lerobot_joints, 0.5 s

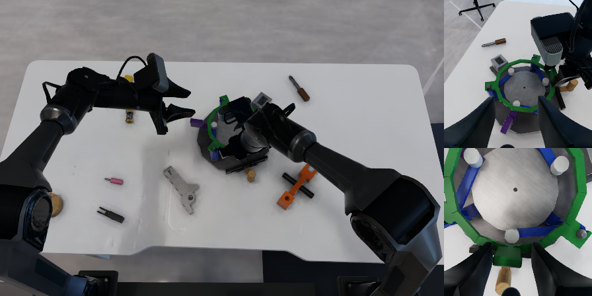R joints 40 112 -81 -6 50 17, 338 -39 92, 23 12 -97, 46 -89 0, 38. L joints -6 102 -74 -63 60 101, 385 98 209, 22 -79 -57, -97 -26 -2, 42. Camera 2 1 852, 40 2 -92, 2 -100 -1
{"right_j1.pos": 40.0, "right_j2.pos": 111.8, "right_j3.pos": -81.1, "right_j4.pos": -5.8, "right_j5.pos": 50.4, "right_j6.pos": 16.5, "right_grip.pos": 38, "left_j1.pos": -6.3, "left_j2.pos": 101.5, "left_j3.pos": -74.2, "left_j4.pos": -62.8, "left_j5.pos": 59.9, "left_j6.pos": 100.9, "left_grip.pos": 42}

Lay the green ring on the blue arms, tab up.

{"right_j1.pos": 40.4, "right_j2.pos": 111.1, "right_j3.pos": -81.8, "right_j4.pos": -5.2, "right_j5.pos": 51.8, "right_j6.pos": 20.5, "right_grip.pos": 38, "left_j1.pos": -16.5, "left_j2.pos": 97.0, "left_j3.pos": -97.1, "left_j4.pos": -41.6, "left_j5.pos": 57.2, "left_j6.pos": 45.3, "left_grip.pos": 39}
